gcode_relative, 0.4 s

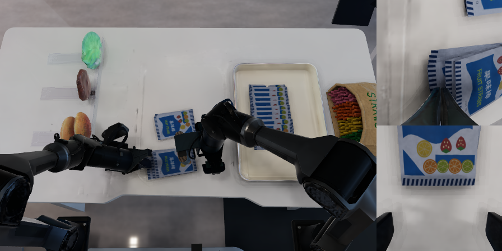R 217 -36 38, -3 9 -100, 98 18 -2, 86. L 190 127 19, 9 -57 -81, 11 -81 58, 0. Camera -25 -1 857, 36 2 -93, 1 -100 -1

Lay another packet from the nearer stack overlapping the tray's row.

T1 G91 G1 X-3.6 Y9.8 Z-11.7 A-0.1 B0.3 C0.4 S86.1
